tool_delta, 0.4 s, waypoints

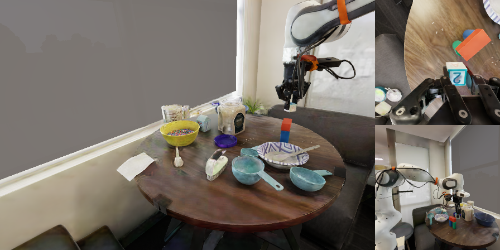R 387 241 700, 0 100 -1, -97 0 -23, 30. Camera 374, -3 38 93, 100 9 0

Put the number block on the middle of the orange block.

R526529502500499441470
